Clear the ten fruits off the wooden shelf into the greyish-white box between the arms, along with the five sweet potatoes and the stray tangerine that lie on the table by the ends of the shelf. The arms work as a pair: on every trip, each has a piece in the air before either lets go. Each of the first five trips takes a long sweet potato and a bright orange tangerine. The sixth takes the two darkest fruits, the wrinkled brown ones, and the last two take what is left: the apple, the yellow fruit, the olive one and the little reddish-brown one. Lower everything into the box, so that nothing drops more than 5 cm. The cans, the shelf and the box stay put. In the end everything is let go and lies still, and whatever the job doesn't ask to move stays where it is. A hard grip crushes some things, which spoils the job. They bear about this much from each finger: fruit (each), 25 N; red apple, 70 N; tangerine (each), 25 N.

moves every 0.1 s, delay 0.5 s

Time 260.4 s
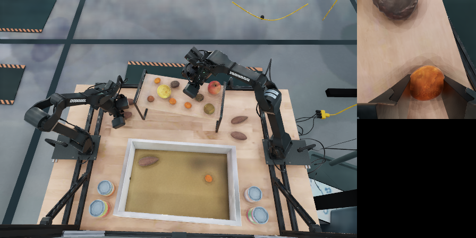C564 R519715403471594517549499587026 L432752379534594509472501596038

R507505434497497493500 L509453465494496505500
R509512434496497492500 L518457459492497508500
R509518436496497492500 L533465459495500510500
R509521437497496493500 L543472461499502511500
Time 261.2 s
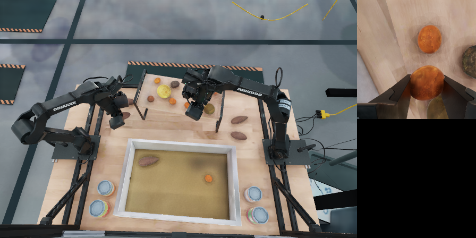C564 R523708363483598511544497590026 L438727363524597500466508594038

R503522436497493502500 L543493451509502500500
R504522436496493503500 L542497449509500498500
R507522437496493505500 L542508452510499496500
R509523437496493506500 L542517455511498494500
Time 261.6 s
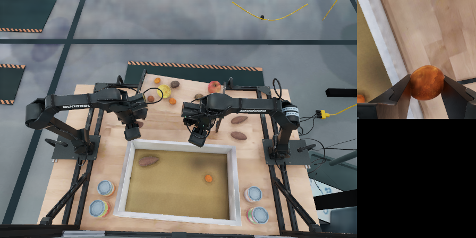C564 R525716337488599508536497593026 L458721346512599506472498596038

R515526439496494507500 L540533465511496493500
R519528443496495508500 L538544473510495492500
R522531454496498509500 L528547486508495494500
R521533463496500509500 L520542493506496495500
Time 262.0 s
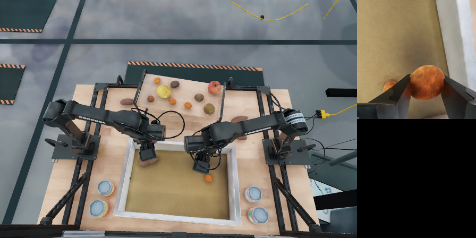C564 R527725312483598502526503596026 L474720326513597519473485595038

R516530477497501507500 L512532499504498497500
R511525486498501505500 L507526502503499499500
R505519494499501503500 L503518503
R502516497 L501513503
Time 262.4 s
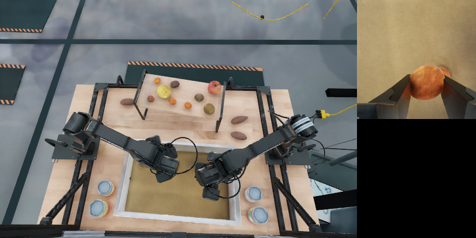C564 R534736289472596496519510598026 L489736315521592533466475591038

R500511498 L500509502
R500509499 L500506502
R500504500 L501502501
hold
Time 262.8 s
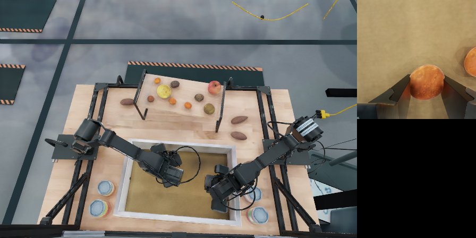C564 R539747282464593494519514597026 L492747315522590538464472589038

hold
hold
R500500500500500501531 L500500500500500499525
R500499499500500501531 L500499499500500499525
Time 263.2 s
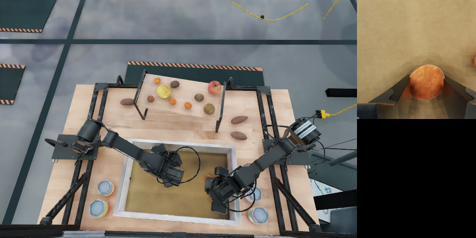C564 R539750282464593494519514597026 L492749316522590538463472589038

R500492500500500500522 L499489496500500501518
R500484501500499499505 L499480494
R497474501501498497500 L497461496498504504500
R493467501501497494500 L494448499497507507500
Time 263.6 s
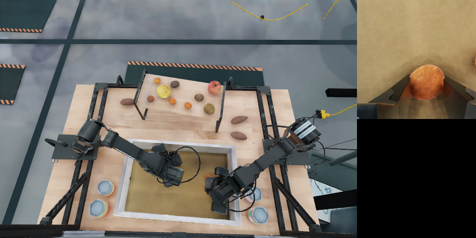C564 R539750282464593494519514597034 L492750316522590538463472589045

R483465508502498493500 L490440512495509510500
R478468515503499492500 L484442524495509512500
R475474527503501493500 L482452539494506511500
R474477536503502495500 L480460547494505510500
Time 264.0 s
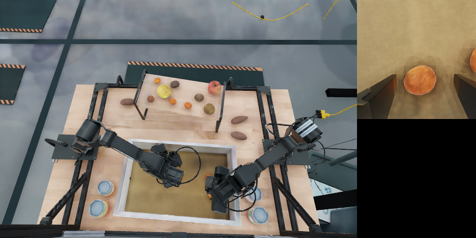C564 R538746282465593494519513597056 L492744314521590538464471589063

R476482543504504497500 L478471556494502508500
R478483546504505498500 L476477558494501507500
R481485548504506499500 L472483559494499505500
R483486549504506500500 L470486558493498504500
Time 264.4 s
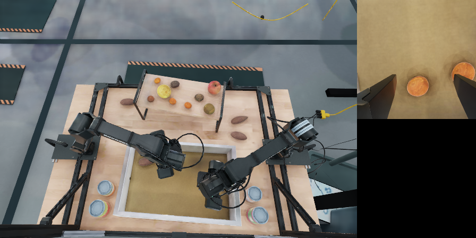C564 R530732288476597496519508598056 L486719322510595528481474595063

R485486549504506501500 L466489557493498503500
R485486550504506502500 L464491556493498501500
R485486550504505503500 L459491552494499498500
R484485550504504504500 L456490549494500495500
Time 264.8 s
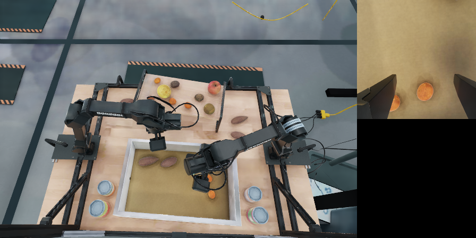C564 R521724306479598502526503597056 L477709346501598519483481597063

R483484549503503505500 L453494546495502492500
R482484548503502506500 L453498545497504490500
R481485548503502507500 L460516543499505490500
R480484547503501508500 L467529540500506490500
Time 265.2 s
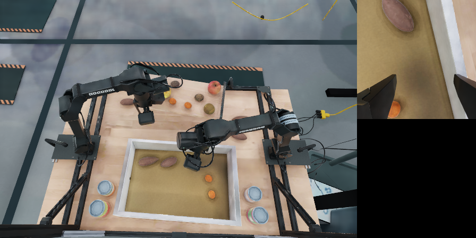C564 R515719326477597509533499594056 L463705368499600510480490598063

R481485548503501508500 L475545533500506491500
R483486548503501508500 L478554529500505493500
R487489543502501508500 L483557520500504495500
R491493539502501507500 L485555514499504496500
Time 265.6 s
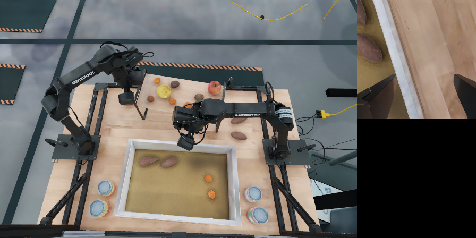C564 R509713344472595513537498593056 L447704385510599505483497599063

R493496528502501505500 L490540507500503497500
R495498520502500503500 L493529502
R497500509 L498514501
R499500503 L499505501
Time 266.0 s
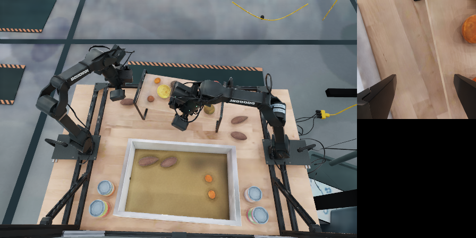C564 R503708363462591517538499592056 L436722398522598503490499599063

hold
hold
hold
hold
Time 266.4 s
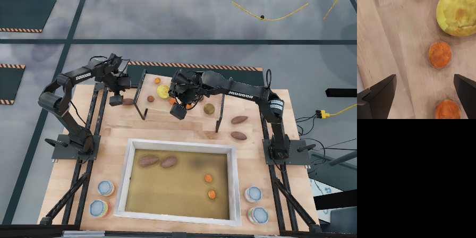C564 R500706374456588520539499592056 L432737400525597502493500600063

R497503509500501501500 L499510500500501499500
R495504519501501503500 L498521500499501498500
R491510518501501503500 L501526499
R489517511 L504525500
R489518505 L505520500
R491515504 L504516500
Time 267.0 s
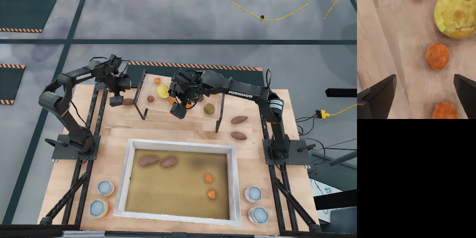C564 R500707375456588520539499592056 L432738400526597502493500600063

R494510502 L503511500
R495508501 L502509500
R498504501 L501505500
hold
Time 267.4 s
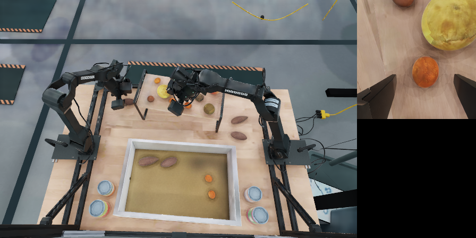C564 R496713380454586521540499592056 L433748400527596501494501600063

hold
hold
hold
hold
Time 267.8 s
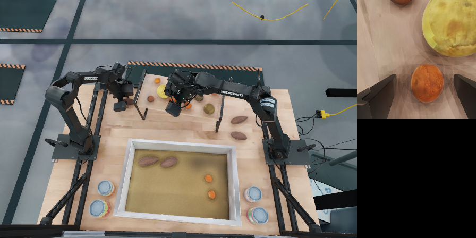C564 R495716381454586521540499592056 L434752400527596501494501600063

hold
R500500500500500500494 L500500499500500500494
R499500499500500500494 L500500500500500500494
R500500500500500500488 L500500500500500500488
R500499500500500500488 L500499500501500500488
R500502500500500500488 L500499500501500500488
R500500500500500500488 L500500500500500500488
R500500500500500500488 L500501500500500500488
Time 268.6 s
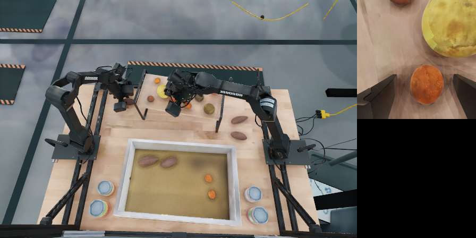C564 R494716381454586521540499592051 L434752400527596501494501600058

R500499501500500500488 L500500500500500500488
R500500500500500500488 L500500500500500499488
R500500500500500500488 L500500500500500500494
R500501499500500500488 L499500500500500500494
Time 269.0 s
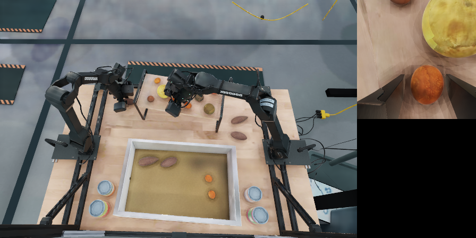C564 R495716381454586521540499592035 L434752400527596501494500600041

R500500500500500500488 L500500500500500500494
R501500500500500500494 L500500500500500500504
R500499500500500500494
R501494498500500500494 L500489501
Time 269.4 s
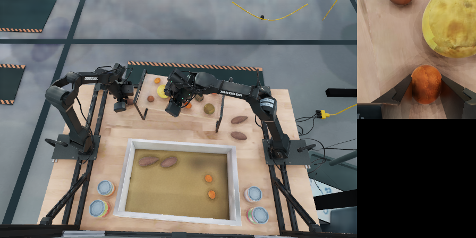C564 R495716381454586521540499592023 L434752400527596501493501600038

R502488496500500499504 L499479500
R506487489499500497500 L499460501500497500500
R508487482498500495500 L499447500500495500500
R512494472497499492500 L501437494499493500500
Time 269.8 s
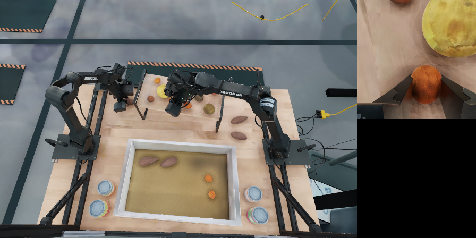C564 R495716381454586521540499592022 L434752400527596501494500600038

R515499464497499489500 L501435487498493501500
R517505459498499487500 L504436478497493501500
R518507457498500487500 L507439472497494501500
R520508457498500487500 L517449463495496502500
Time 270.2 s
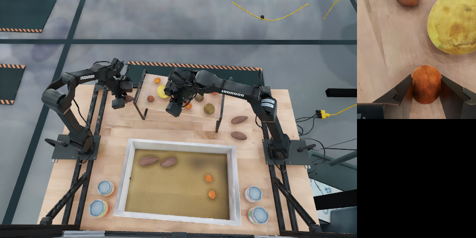C564 R496711377457588519539499592022 L434738400527596502490501600038

R522507457499500487500 L525457457494499503500
R523506458501501488500 L536475453492502504500
R523507458501501489500 L542488453492504505500
R525509460502500489500 L546502451493506506500
